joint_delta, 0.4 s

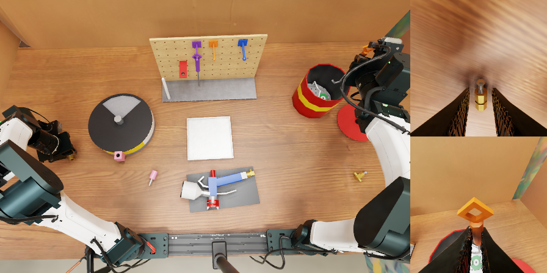R joints -21 94 65 7 -6 -5, 479 -415 246, 90 -23 -37, -23 -97 4, 13. L joints 41 122 85 -52 0 16, 299 503 17, 0 0 -100, 41 -91 0, 31. Camera 68 26 801, 34 0 -94, -3 -100 -1

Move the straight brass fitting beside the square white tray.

R500514444550502495487 L501505497506502491499
